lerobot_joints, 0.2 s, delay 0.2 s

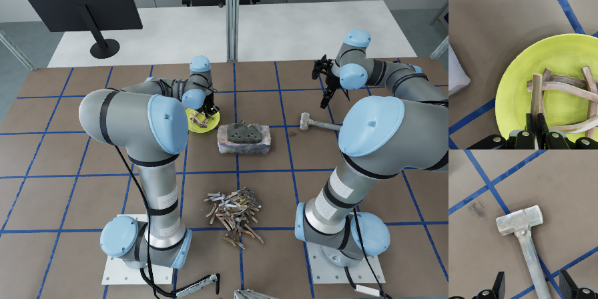R joints 75 -81 104 -115 -90 -74, 553 -379 172, 0 -2 -100, 86 -52 1, 57. L joints -100 -116 -100 -52 89 -156, 572 136 71, 0 0 -100, 58 81 0, 8. Camera -130 40 975, 49 2 -87, -1 -100 -3
{"right_j1.pos": 75.0, "right_j2.pos": -80.8, "right_j3.pos": 103.9, "right_j4.pos": -115.0, "right_j5.pos": -89.9, "right_j6.pos": -73.7, "right_grip.pos": 65, "left_j1.pos": -99.6, "left_j2.pos": -115.9, "left_j3.pos": -100.2, "left_j4.pos": -52.1, "left_j5.pos": 88.8, "left_j6.pos": -155.8, "left_grip.pos": 9}

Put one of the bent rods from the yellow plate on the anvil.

{"right_j1.pos": 70.6, "right_j2.pos": -74.0, "right_j3.pos": 112.5, "right_j4.pos": -129.9, "right_j5.pos": -88.9, "right_j6.pos": -95.6, "right_grip.pos": 66, "left_j1.pos": -110.8, "left_j2.pos": -106.0, "left_j3.pos": -97.9, "left_j4.pos": -64.4, "left_j5.pos": 89.2, "left_j6.pos": -133.3, "left_grip.pos": 0}
